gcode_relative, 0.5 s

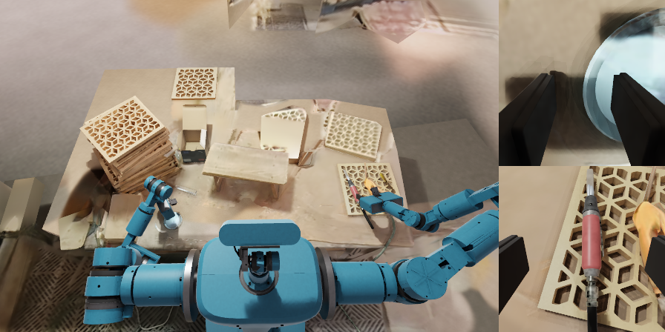R 441 -509 141, 68 15 -72, 21 -98 0, 72. L 419 415 23, 1 0 -100, -87 -50 -1, 32. Camera -141 15 1314, 54 0 -84, -1 -100 -1

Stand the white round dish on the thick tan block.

T1 G91 G1 X0.0 Y0.0 Z0.0 A0.0 B0.0 C0.0 S71.6
T2 G91 G1 X0.0 Y0.0 Z-4.8 A0.0 B0.0 C0.0 S30.7
